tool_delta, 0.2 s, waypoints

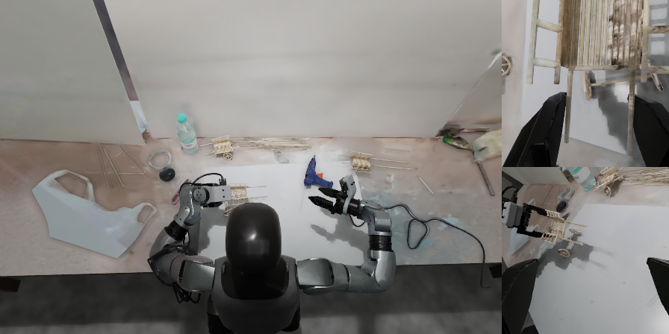R 226 883 378, -83 30 47, 55 60 58, 81. L -89 979 413, 44 83 36, 9 36 -93, 46. Camera 1069, 2 88 47, 100 -2 0

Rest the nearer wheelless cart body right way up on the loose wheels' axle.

R501504492496500496501 L487505501493492490489
